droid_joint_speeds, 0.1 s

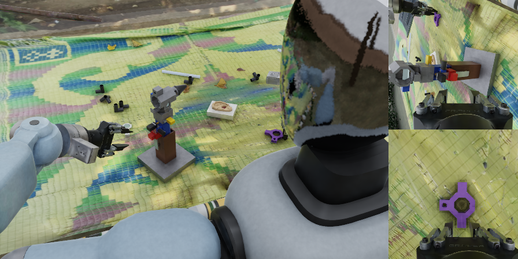R joints 53 62 -129 68 86 -37 -37, 556 -341 16, -2 -3 -100, 75 -66 0, 29. L joints -30 -11 67 -104 7 -27 24, 525 205 193, 48 -66 -58, -35 45 -82, 39. Camera -243 272 883, 71 -24 -66, -32 -95 0

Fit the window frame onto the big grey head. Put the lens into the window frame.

[0.00, 0.00, 0.00, -0.01, 0.00, 0.00, -0.01, 0.71, 0.00, 0.00, 0.00, 0.00, 0.00, 0.00, 0.00, 0.62]
